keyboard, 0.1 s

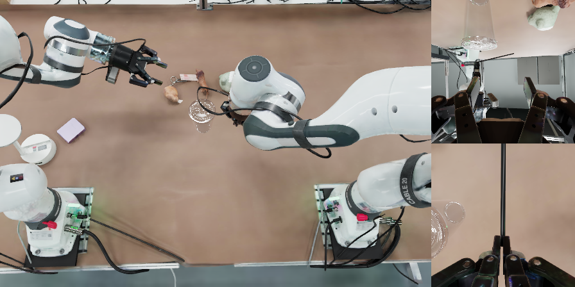R 85 845 411, -2 99 10, 86 7 -51, 3. L -169 794 570, 89 44 -14, 18 -3 98, 62. Camera 1035, 1 93 37, 100 -1 0

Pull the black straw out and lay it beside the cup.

R> a1 f12 s2 i2 q3 l1 x3
